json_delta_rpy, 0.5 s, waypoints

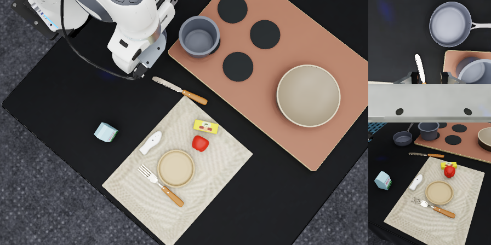R 375 44 193, -1 2 -100, -5 100 2, 34. Camera 625 -98 880, -6 6 -100, 77 64 -1

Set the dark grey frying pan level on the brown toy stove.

{"arm": {"position": {"x": -79.9, "y": -0.6, "z": -123.3}, "rotation": {"roll": 2.7, "pitch": 0.2, "yaw": 0.5}, "grip": 0.34}}
